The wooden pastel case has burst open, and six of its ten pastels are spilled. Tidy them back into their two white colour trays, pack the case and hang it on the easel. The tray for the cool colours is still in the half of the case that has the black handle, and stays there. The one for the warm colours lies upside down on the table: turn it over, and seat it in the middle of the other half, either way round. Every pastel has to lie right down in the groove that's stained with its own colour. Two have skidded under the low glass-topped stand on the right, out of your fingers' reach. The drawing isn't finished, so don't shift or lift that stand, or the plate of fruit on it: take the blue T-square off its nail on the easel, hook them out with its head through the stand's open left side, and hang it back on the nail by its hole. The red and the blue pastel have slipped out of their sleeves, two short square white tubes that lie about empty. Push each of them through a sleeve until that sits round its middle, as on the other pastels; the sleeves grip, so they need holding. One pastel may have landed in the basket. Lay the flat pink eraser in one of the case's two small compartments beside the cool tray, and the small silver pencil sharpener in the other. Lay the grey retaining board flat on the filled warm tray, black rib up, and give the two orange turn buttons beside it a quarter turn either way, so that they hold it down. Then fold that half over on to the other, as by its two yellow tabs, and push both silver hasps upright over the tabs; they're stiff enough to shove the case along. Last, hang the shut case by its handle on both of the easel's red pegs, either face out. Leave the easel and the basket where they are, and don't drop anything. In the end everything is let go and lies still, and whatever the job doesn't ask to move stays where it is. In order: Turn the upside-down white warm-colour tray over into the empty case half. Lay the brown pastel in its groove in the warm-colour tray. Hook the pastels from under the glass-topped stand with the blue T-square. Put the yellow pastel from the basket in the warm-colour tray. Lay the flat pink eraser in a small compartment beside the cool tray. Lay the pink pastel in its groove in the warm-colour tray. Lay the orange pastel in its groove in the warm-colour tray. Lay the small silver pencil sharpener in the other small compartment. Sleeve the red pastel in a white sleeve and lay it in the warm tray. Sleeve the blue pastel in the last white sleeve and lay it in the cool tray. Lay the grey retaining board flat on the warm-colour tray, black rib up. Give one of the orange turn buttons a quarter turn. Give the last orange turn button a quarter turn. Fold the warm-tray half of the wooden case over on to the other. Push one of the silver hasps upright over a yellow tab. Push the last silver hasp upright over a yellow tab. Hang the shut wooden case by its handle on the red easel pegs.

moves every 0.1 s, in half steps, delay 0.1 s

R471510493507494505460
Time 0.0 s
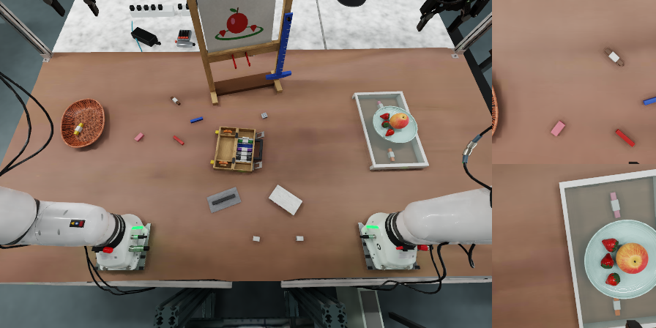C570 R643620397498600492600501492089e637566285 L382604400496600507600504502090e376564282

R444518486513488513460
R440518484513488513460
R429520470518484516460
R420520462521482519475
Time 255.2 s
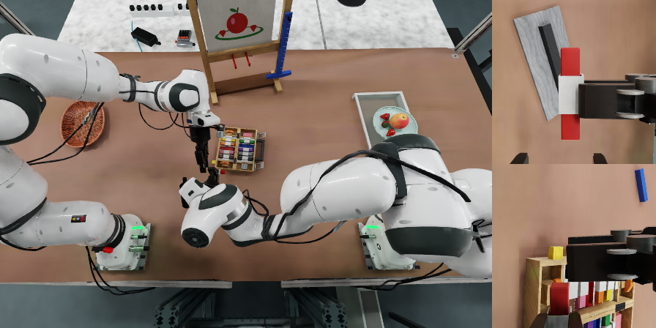C570 R469700313500571571500429571017e573593266 L455701319503570429501429430047e384576306

L478508580515500506500
L480512592519500508500
L479516600521500506500
L484518581516500507500
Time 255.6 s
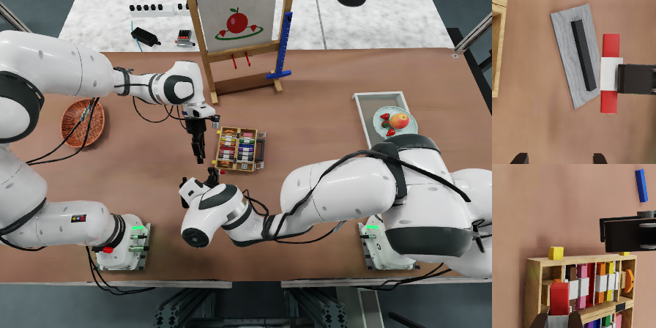C570 R469700313500571571500429571017e573593266 L452701330505575433503433426047e383577306

R510498500 L483522584520498509500
R518500500 L480528589526494510500
R527500501 L476532600532492510500
R527498501 L481526578526492510500
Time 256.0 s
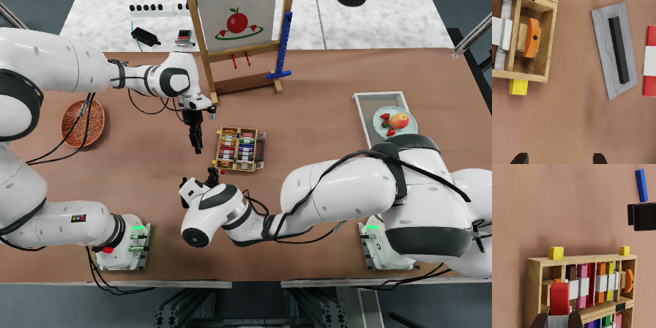C570 R469700313500571571500429571017e573593266 L449703341506581441506441419047e383577307

R532498505 L477522579527492511500
R536498509498500501490 L471520584531490513500
R540500511 L462520596536488515500
R536500509 L467514576529490513500
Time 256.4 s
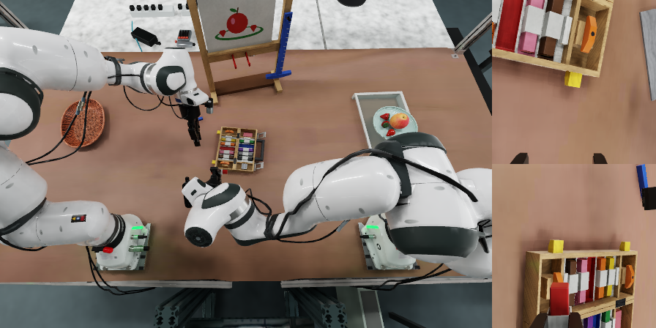C570 R472700314500571570499430571017e575591267 L445706354507588453512452413047e382577307

R532506523488502502490 L463512577530490514500
R526510535480504504490 L462514583533490514500
R525514546471506503490 L457516593537488513500
R523512538474504500490 L466512569529490513500
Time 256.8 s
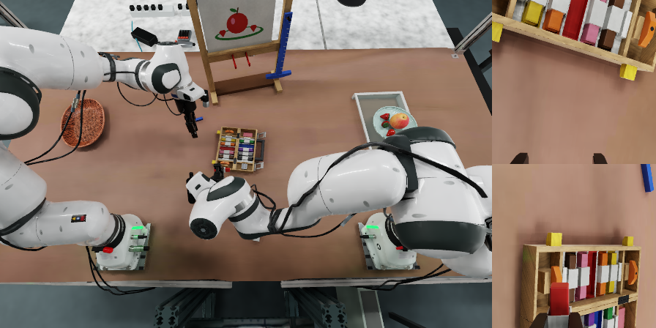C570 R474701319500576565501435576017e577589269 L441708365507593464517463409047e381576307

R519514542470504501490 L464512569529490513500
R515518540467504501490 L462514573531488513500
R513520538464504501490 L461514576534488513500
R509522555460504502490 L460516580534488513500
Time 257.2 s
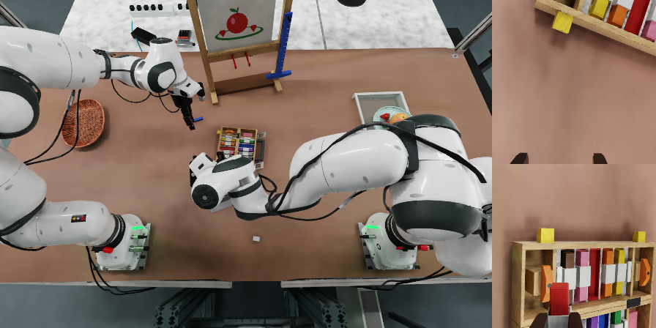C570 R476704327501584554503446584017e579589276 L436709376506597476523475406047e381576307

R502524566454506501490 L459514583534488513500
R498520551463504502490 L470510561529490513500
R490528557461506503490 L476514556527490511500
R485540557457506504490 L478520555529490510500
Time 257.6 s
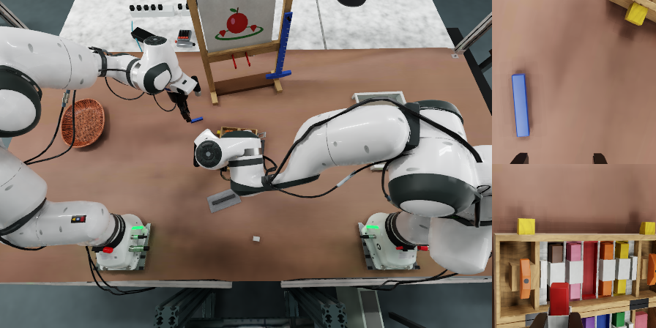C570 R478704337501593537505463593017e581590285 L431710386504599489529488405047e380577307

R482540541464504504490 L485518541523492509500
R482542554462506501490 L489528527516496507500
R484540552459506500490 L495534519511498507500
R482534541463506499490 L498534517509498505500
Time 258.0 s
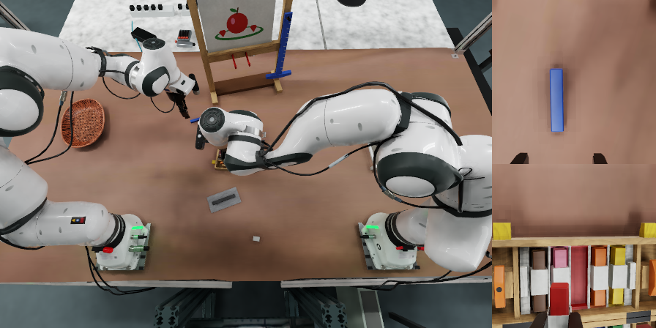C570 R478708347501598517508483598017e581596294 L428713391502600497532497405047e381577308

R482538538467506501490 L503536513507498505500
R485542528470504501490 L506534511505500503500
R484542518472504500490 L508530509505500503500
R486534509477504501490 L508526509505500503500
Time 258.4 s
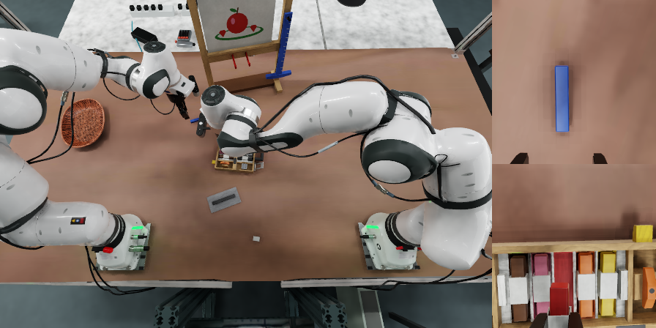C570 R478712353500600507510493599017e579602300 L427715392502600497532497405047e381578309

R487532503483502501490 L508520509505500503500
R487530497487502500490 L508518509505500503500
R492530494489502499490 L509516511505500503500
R494530492489502499490 L509516511505500503500
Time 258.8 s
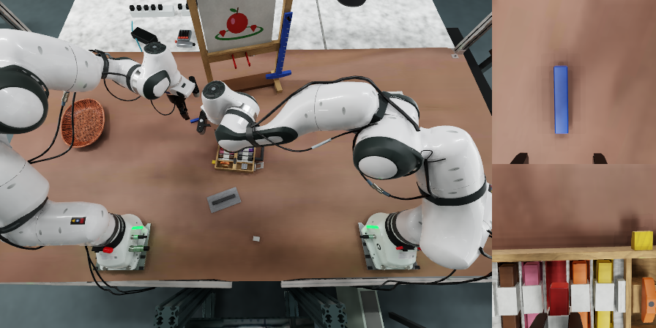C570 R477715354500600504510496599017e578607303 L427716392501600498532498405047e381579310

R495524494490502500490 L508514509
R495526494490502500490 L505512506
R496526493492502499490 L502506506
R495522494492500499490 L499500506
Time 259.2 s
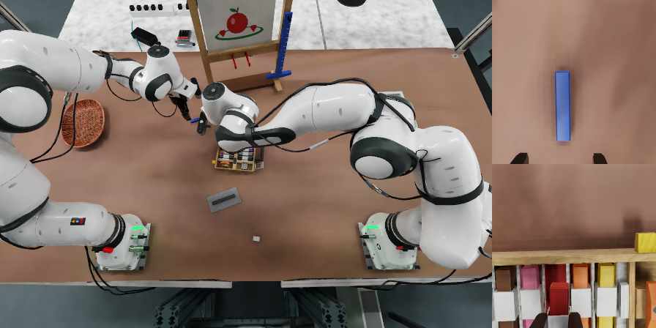C570 R477717354500600503511497599017e578609303 L428718392500600499532499405047e381579310

R495518494493500501490 L499496506
R495514494493502501490 L499496506
R495512494493502501490
R495512494493502501490
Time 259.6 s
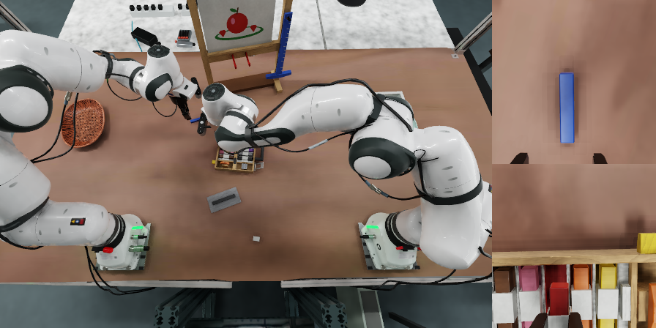C570 R477718354501600503510497599017e577609304 L428718393501600500532500405047e381579311

R495512494493502501490
R496512493493502501490
R499508496494502499490
R500504497
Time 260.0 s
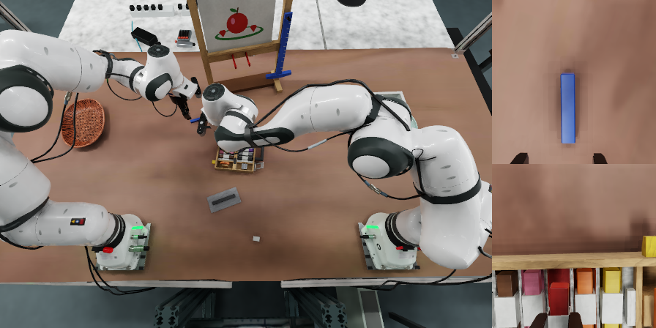C570 R476720354500600501511499599017e577611304 L428718393501600500532500405047e381579311

hold
hold
hold
hold
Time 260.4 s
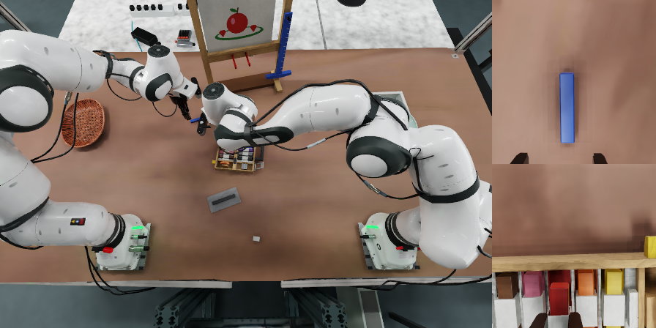C570 R476720354500600499511501599017e577612305 L428718393500600500532499405047e381580311

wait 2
R502506499 L502514499
R499512498 L503528497
R499518498 L503542497
R499522498 L504550499502498499500
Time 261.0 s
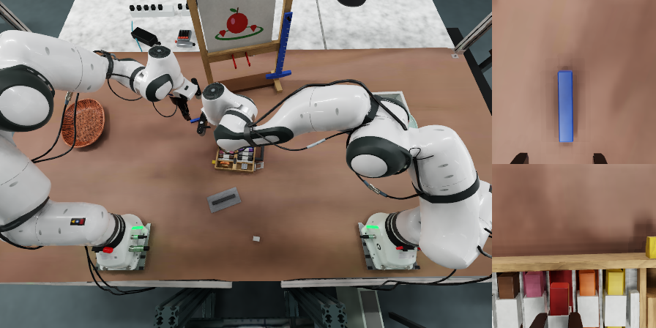C570 R476721353501600499511501599017e577612305 L428721392499600498532499405047e382581312

R497518500 L507540502
R496518501 L508536504
R493516504 L508530506
R493514504 L506522508
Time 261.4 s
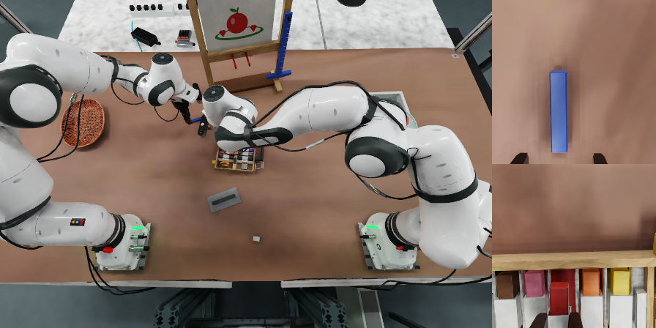C570 R477723353501600498511502599017e577613305 L428726392499600498533498405047e382583315

R491514505 L506520508
R491514505 L506518508
R491514505 L505520506
R491512505 L507518505
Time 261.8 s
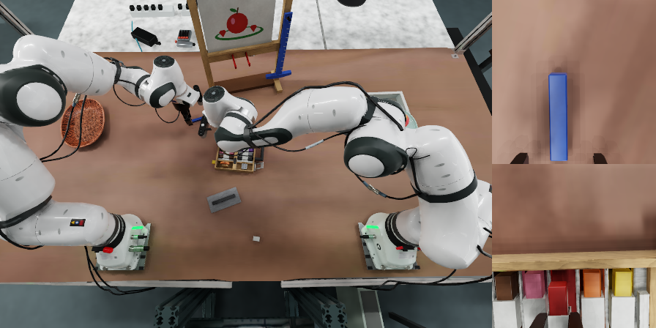C570 R477724353502600498511502599017e577613305 L428729392499600498533498405047e382585316

R491510505 L507518505
R491508508 L508518506
R491506508 L506514508
R492506506 L506508508
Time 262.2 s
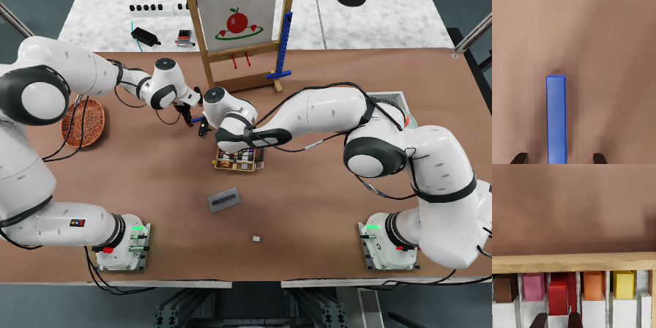C570 R476725353501600498511502599017e576614305 L428731392499600498533498405047e383586318

R494504505 L505504506
R497502505 L505502506
R499502506 L505502506
R501502504 L505502506
